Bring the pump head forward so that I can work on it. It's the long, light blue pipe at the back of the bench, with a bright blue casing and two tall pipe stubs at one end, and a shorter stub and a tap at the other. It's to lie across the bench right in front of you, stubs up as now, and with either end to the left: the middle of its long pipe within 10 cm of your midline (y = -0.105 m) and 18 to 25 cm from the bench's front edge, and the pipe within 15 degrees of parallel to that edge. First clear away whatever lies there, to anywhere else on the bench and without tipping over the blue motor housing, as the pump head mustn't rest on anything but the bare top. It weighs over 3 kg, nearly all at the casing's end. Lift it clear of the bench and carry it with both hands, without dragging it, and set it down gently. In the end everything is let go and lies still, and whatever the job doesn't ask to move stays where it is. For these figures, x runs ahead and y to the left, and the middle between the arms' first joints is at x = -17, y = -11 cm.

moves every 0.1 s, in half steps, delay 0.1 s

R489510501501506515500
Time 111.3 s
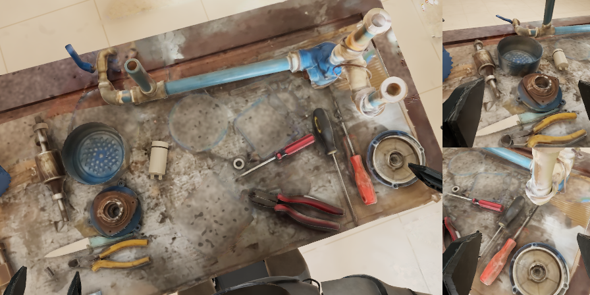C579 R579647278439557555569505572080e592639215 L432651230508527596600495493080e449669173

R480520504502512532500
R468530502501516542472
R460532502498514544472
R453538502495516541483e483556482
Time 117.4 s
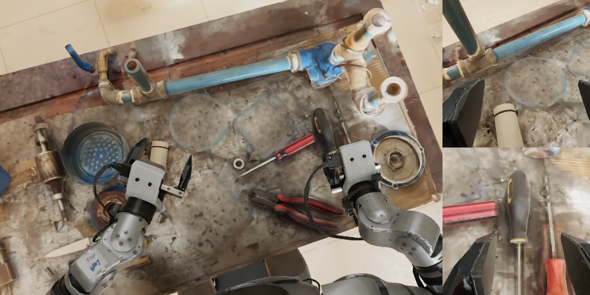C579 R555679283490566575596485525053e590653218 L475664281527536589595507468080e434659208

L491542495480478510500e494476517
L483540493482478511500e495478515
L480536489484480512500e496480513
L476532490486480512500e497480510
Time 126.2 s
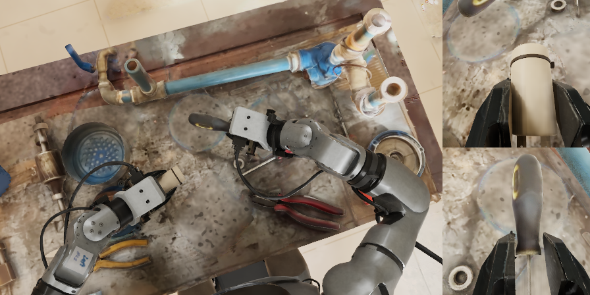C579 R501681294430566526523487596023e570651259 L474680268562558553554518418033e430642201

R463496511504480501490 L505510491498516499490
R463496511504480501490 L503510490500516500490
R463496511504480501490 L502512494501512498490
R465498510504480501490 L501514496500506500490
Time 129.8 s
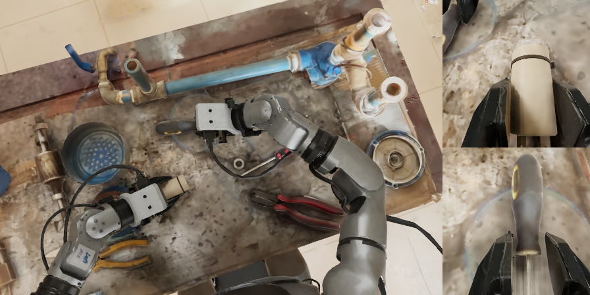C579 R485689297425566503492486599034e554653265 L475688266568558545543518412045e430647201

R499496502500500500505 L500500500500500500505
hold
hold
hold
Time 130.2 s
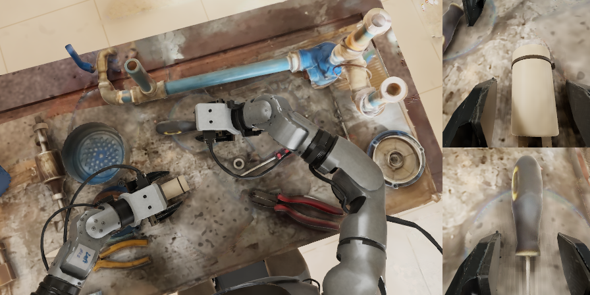C579 R484689297425566503492486599047e555653265 L475688266568558544543517411058e430647201

R515476499 L490486497
R528450497 L483470493
R539444490502494488500 L478456491496498501500
R542454480502490475500 L479450493493496502500
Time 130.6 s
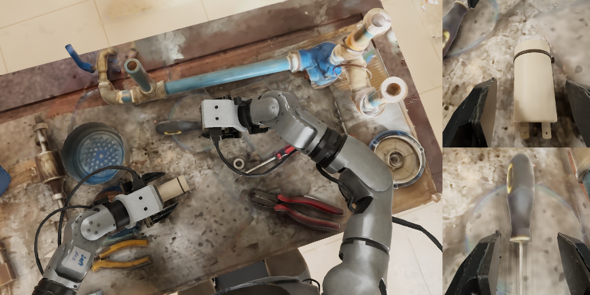C579 R488684298426567505492484598047e557650265 L473686265567559544543518411058e430644200

R544476483503490472500 L478462497488492505472
R540494479500492473500 L479474500484490505472
R535502482500494475500 L481482500481488506483
R535500488502494475500 L479484501480486508500
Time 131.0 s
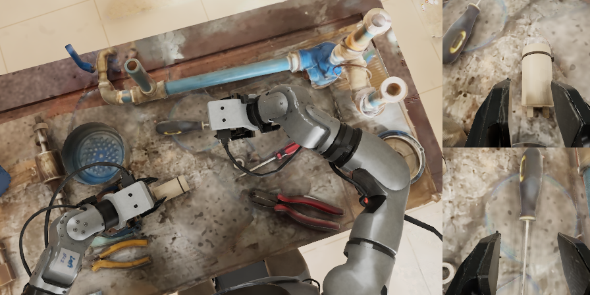C579 R495678295436577502485484598047e560643266 L469679264563564543546514412032e430639199

R537502489502494475500 L477488501482486509500
R539504491504496476500 L479490501483488507500
R539504490502496473500 L479490501483488507500
R539504491502496475500 L480490504484488505500
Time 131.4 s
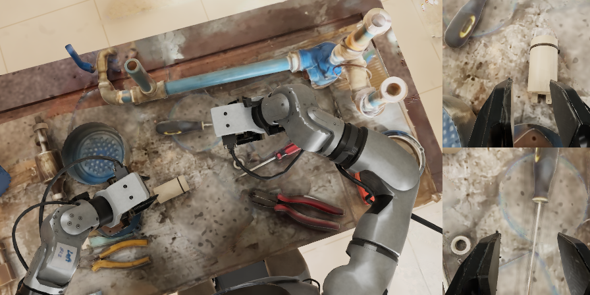C579 R500678293446584501479485597047e562639266 L466677265557571541551509414031e430638200

R540504492504496474500 L478492503484488505500
R540506492504496476500 L477492505485488506500
R539504491504494474500 L475492505485488508500
R540506492504496476500 L475496505484488510500
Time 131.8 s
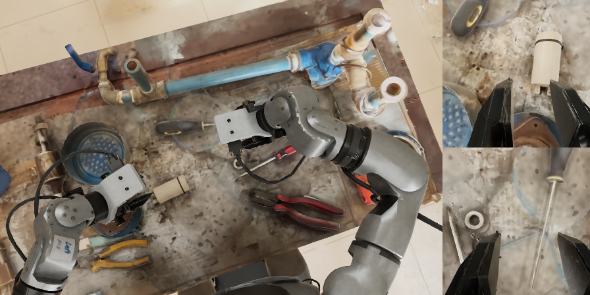C579 R506677290459591501473487595047e562635266 L463675265552577537555503417031e430637204

R540504492504496474500 L475496507487490506500
R540506492504496476500 L475496507493494502500
R540504494504496474500 L474496508
R542504495504496476500 L476492509
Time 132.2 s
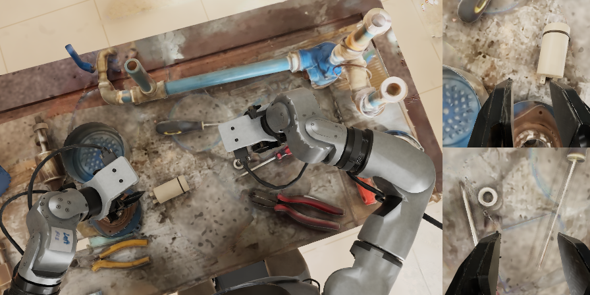C579 R512677288472596502467489594047e563631265 L460674266548581534559499419031e430637206

R542504495504496474500 L476490509
R542504493504496474500 L478490510501498503500
R542504493504496474500 L475490511
R540504494504498476500 L475490511
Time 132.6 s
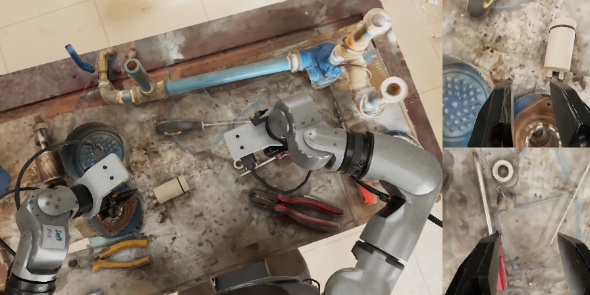C579 R518677287486599503462492592047e563628265 L456673267548581534559499419031e430636206

R528504499503500484500 L485492508
R526504498502500486500 L487494508
R528504499503498484500 L487494506
R530504497504498482500 L484492510
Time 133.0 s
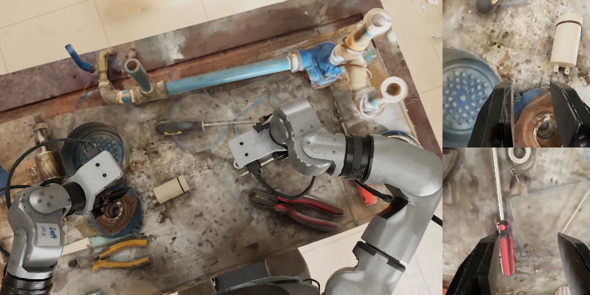C579 R522677285495600504458494591047e564626264 L454672267547581534559499419031e430636207

R530504499504498482500 L485492508
R525504500502500486500 L487494508
R523504501502500488500e499480496 L489496507
R523506501502502488500e497480495 L489498507
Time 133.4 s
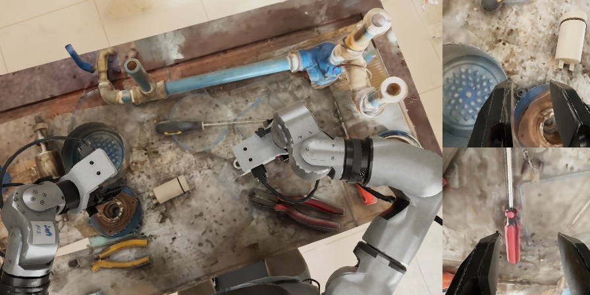C579 R526677284504600506455496589047e564625264 L452672268547581534559499420031e431636207

R523510495499502489500 L489498507
R523514493497502489500 L489498507
R518508495499500489500 L491500508
R517506499499502491500 L492500506
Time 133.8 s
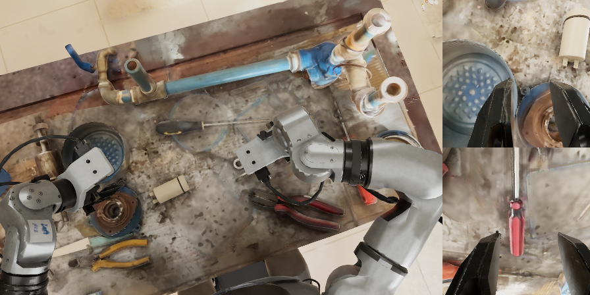C579 R528677284509599507454498589047e563622263 L450672269547581534559499420031e431636207

R515508499500502494500 L492500506
R514510502 L492498506
R514510502502502494500e499490497 L492500506
R513510504502502494500e496488499 L494500506
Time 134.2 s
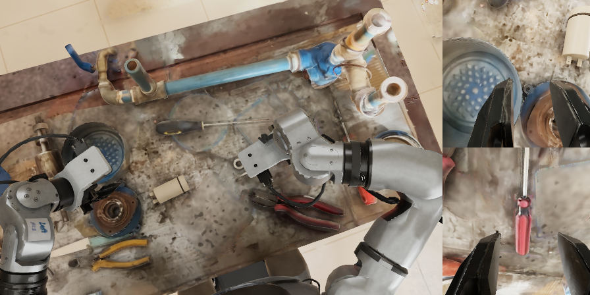C579 R530678283511599506454500589047e564622263 L449672269547581534559500420031e431637208

R515514499498502493500 L492498506
R514518496498502493500 L492500506
R513514498500500494500 L492498506
R513512498 L494500506
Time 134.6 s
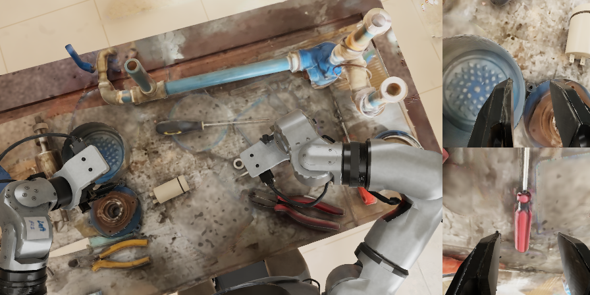C579 R531679283514599509453499588047e563620263 L448673270547581534559500420031e431637208

R513512498497502495500 L492500504
R511510499 L494498504
R508508501 L497498503
R508506502 L497498503
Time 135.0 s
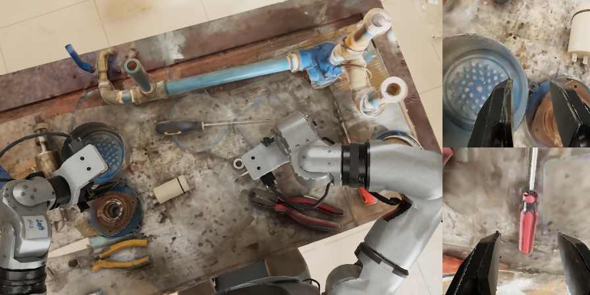C579 R532679282516598508453500588047e563620263 L448673270547581534559500419031e431637208

R508506502 L499498504
R506506502 L499498504
R506504502 L497496501
R503502503
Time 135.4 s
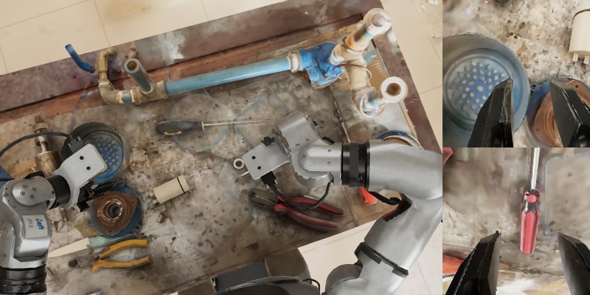C579 R533680282516598507453501588047e563621263 L448673270547581534559500420031e431637209

hold
hold
hold
hold
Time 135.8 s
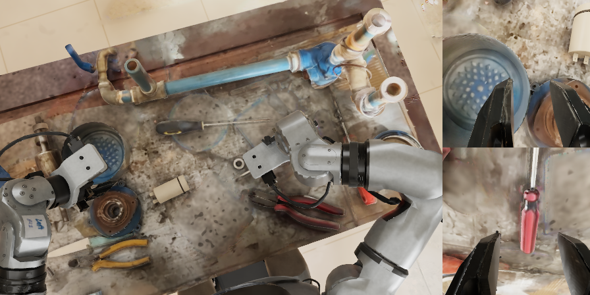C579 R533680283517598507454501589047e563621263 L448673270547581534559500420031e431637209

R501512503 L499512502
R503524505 L501524503
R502530507502498501500 L501532504
R501530509 L505536504
R501530509 L505536504
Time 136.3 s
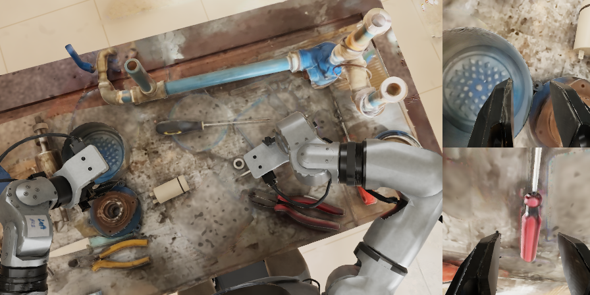C579 R534684283517598507454502589047e563623264 L447676270547581535560500420031e431638208

R500518506 L503524503
R501516504 L506520502
R501516504 L506522502
R501518503 L506524502
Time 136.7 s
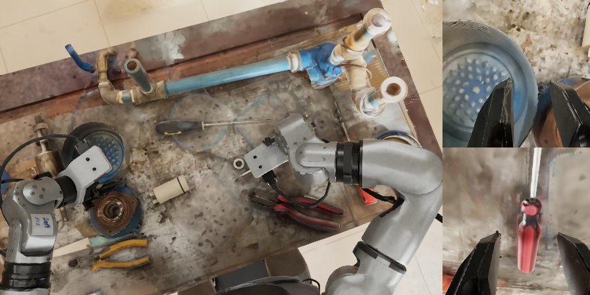C579 R534688284517598508453501588047e563625264 L447681271546581535560500420031e431640209

R499514502 L508520502
R497508501500498500460 L504512501498500499469
R497504501500498500460 L504508499498500499469
R498502499500498500466 L503506499498500499483
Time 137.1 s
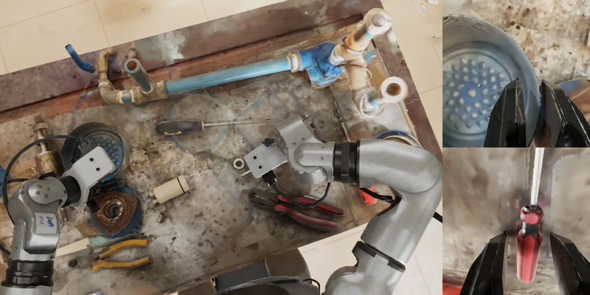C579 R534691284517598508453501588026e563626265 L448683271546581535560500420011e431641209

R501502498500498500483 L504506495497500497495
R501502498500498500482 L504506495497500497495
R501500498500500500482 L504506495496500499495
R500466500 L504472495
R500430500 L503436497
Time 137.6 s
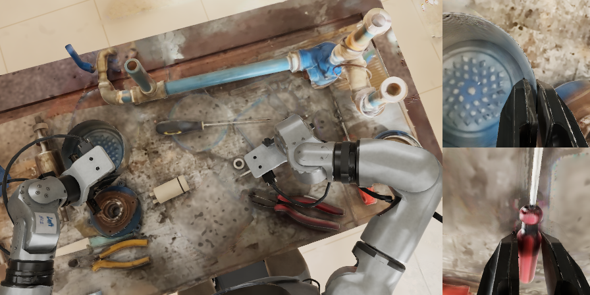C579 R534691285517598508453501588019e563626265 L448683272546581536560501420006e431641209

R499440497 L503444499
R500474494 L498470499
R498498493 L498492499
R499498496 L497492501
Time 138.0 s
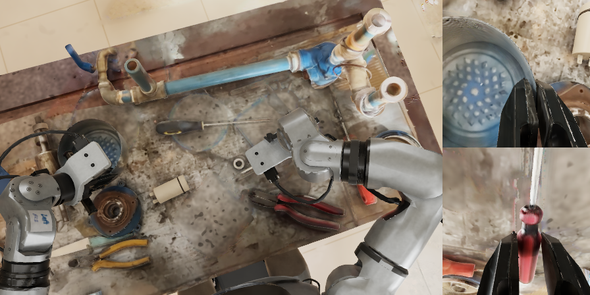C579 R534682285517598509453500588019e564622263 L448676271547582533560498420005e431638210

R499498496 L499492504
R499498496 L499492504
R499498497 L499492504
L499494504
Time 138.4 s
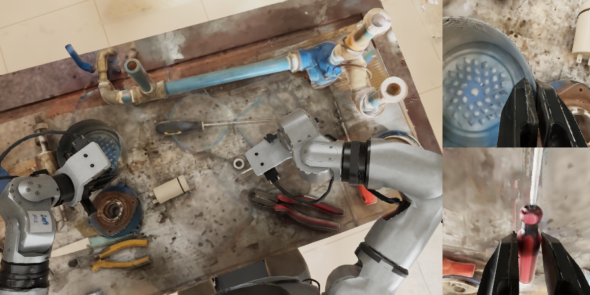C579 R534682285517598509452500588019e564622263 L448676271547582533560498420005e431638210

L499494502
hold
hold
hold
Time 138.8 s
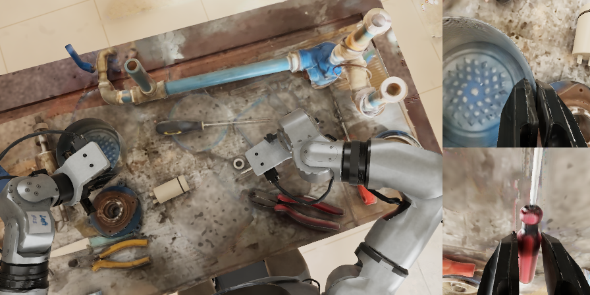C579 R534682285517598509452500588019e564622263 L448675271547582534560499420005e431638210

hold
R501498504 L508494494500506500495
R499498508500502500490 L516488488500512500495
R500500513500504500490 L522484484500516500495
R500500513 L523482482500516500495
R498502512500504500490 L523482480501516498495
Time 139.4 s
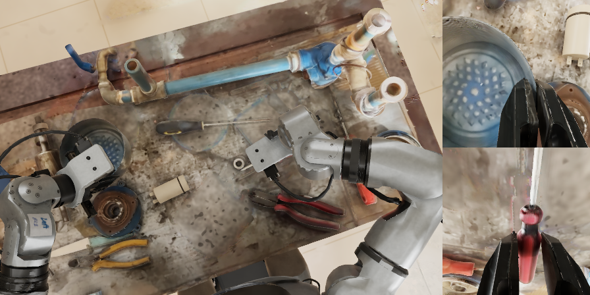C579 R534682286517598508454500589019e564622263 L450673269549582531555499416005e431637209

R499502510 L525484481501516498495
R499502510498504499490 L527484481501516498495
R500504513498506499490 L527484481498516499495
R500504513498506499490 L528484480498516499495
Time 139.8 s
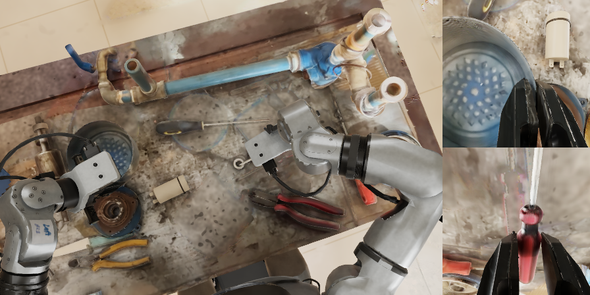C579 R534682288516598508456500590019e563622263 L454670267551581528548500412005e431636208

R500504513499506497490 L526484479499516497495
R500502513499504497490 L526486479499514497495
R502504513498506499490 L528488480499514497495
R501502515500506500490 L528492478498516499495
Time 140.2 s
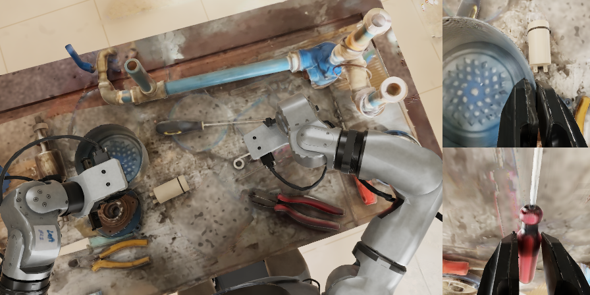C579 R534682290517598507460501591019e562622264 L458667264553581523540500408005e431634207

R499502515500506500490 L528494478498516499495
R498502514500506500490 L528494478498516499495
R499502515e486494504 L528494478499516497495
R499502515498506499490e486492504 L526496477497514497495
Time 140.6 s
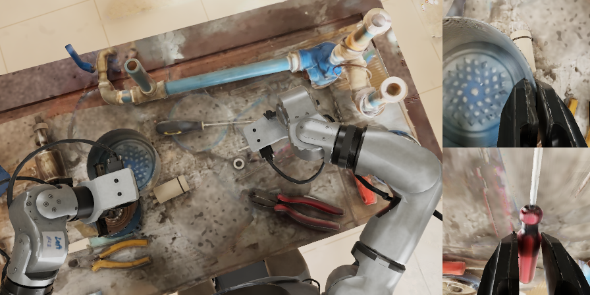C579 R534682293517598507464500593019e560623265 L463665260555582517529501404005e431633207

R502504513499506497490 L528500478497514497495
R501504515501506498490 L528502478498516499495
R499502516500506500490 L528506478498516499495e501490496
R499500516500506500490 L528506478498516499495e501488496
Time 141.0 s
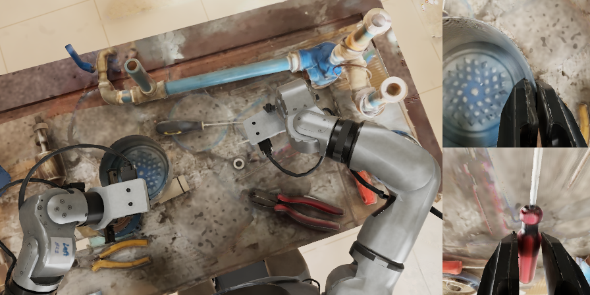C579 R534682295518598506467501594019e559622265 L467664256557581512521500402005e431633206

R499500516500506500490 L529510476495516496495
R499502515500506500490 L530516474493514496495
R501504515500506500490 L529512476497514497495
R501504515501506498490 L529514476496514499495
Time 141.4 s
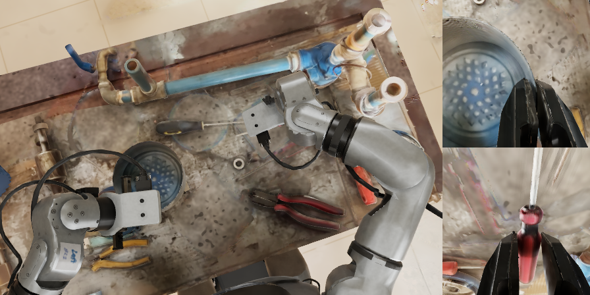C579 R534682298518598506470500596019e557623266 L473664252558581507510501401005e431631206

R499502515501506498490 L527514475496516499495
R499502515499506497490 L526514477494516498495
R501504515498508499490 L529514476495516496495
R501504515500508500490 L531514476495514496495
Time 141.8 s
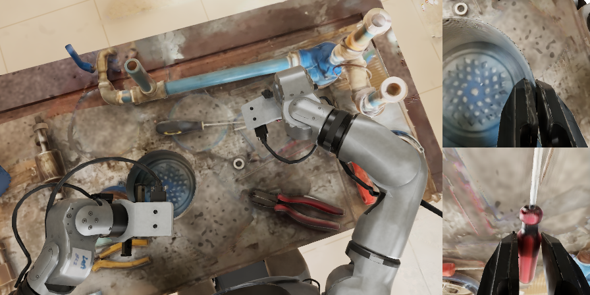C579 R534682301518598504474500597019e555623267 L477666249558582501501501400005e431632206

R501504515500508500490e484496503 L529516476496514499495
R501504515500506500490e482496503 L529516476496516499495
R503504516501506498490 L529516476494516498495
R503504516501506498490 L529514476494516498495
